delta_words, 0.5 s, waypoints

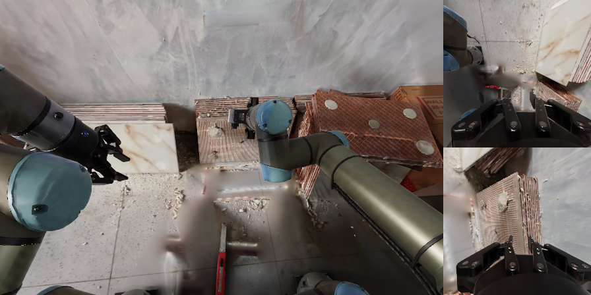R 120 596 469, -5 79 61, 5 -61 79, 40. L -223 468 206, 31 95 3, -8 0 100, 46. Camera 869, 4 87 50, 100 -4 0

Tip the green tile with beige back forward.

R left 14 down 29 away 19 ccw 5 tipright 3 open 1 L down 1 tipaway 0 open 1
